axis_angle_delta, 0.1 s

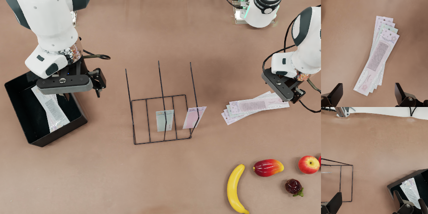R 587 -213 374, 27 -1 -96, 12 -99 5, 89. L 495 464 199, 0 2 -100, -83 -56 -1, 89. Camera 864 28 1052, -34 -1 -94, 0 100 -1

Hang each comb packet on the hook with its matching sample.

right position: 3.0 8.8 -1.7; rotation: -0.07 -0.95 0.31 6.2
left position: -0.3 -1.1 -7.3; rotation: -0.06 0.00 -1.00 15.4; gripper: 9.0
